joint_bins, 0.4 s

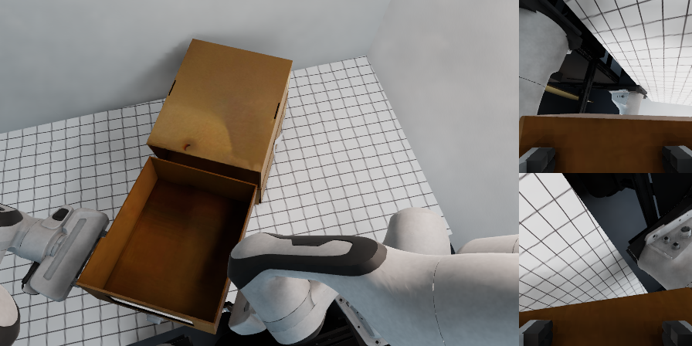R joints 60 -24 19 -166 149 171 112, 120 34 236, 16 67 -72, -75 56 35, 78. L joints 10 11 12 -138 -29 76 19, 277 289 243, -63 -74 -25, 78 -58 -23, 78. Camera 73 -4 998, 33 -14 -93, -38 -93 0

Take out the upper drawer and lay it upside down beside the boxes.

128 127 131 129 128 128 131 255 129 126 129 126 130 127 128 255
